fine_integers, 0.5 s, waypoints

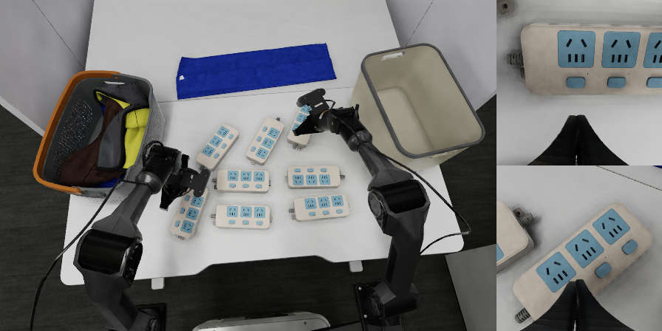R 534 -202 91, 47 17 -87, 37 -93 2, 0. L 346 212 90, -2 7 -100, -92 38 5, 0. Camera 39 21 1004, 37 -2 -93, -9 -100 -2
53419,-20203,9141,-29059,-5653,-7856,0,34605,21173,8972,-17335,25929,1124,0

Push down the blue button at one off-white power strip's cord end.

53300,-20315,7291,-29095,-5564,-7451,0,34361,20264,6197,-17101,25636,477,0
